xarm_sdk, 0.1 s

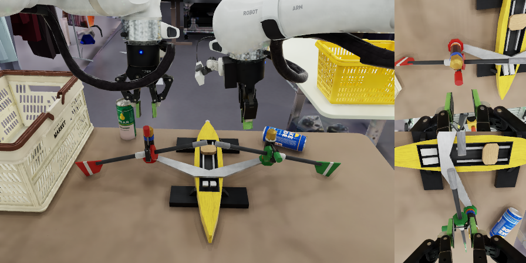R 543 -126 190, -1 -10 -100, 100 2 -1, 27. L 545 124 210, -21 0 -98, 3 -100 0, 32. Camera -93 -8 585, 83 1 -56, 2 -100 2
right.set_servo_cartesian([542.9, -125.7, 190.4, -179.5, 5.6, 91.5])
right.set_gripper_position(266)
left.set_servo_cartesian([545.4, 124.4, 209.5, -179.8, 12.2, 2.0])
left.set_gripper_position(310)

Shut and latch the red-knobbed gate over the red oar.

right.set_servo_cartesian([543.7, -132.3, 192.3, -179.6, 5.6, 91.7])
right.set_gripper_position(259)
left.set_servo_cartesian([545.6, 124.4, 209.5, -179.7, 12.2, 2.0])
left.set_gripper_position(311)
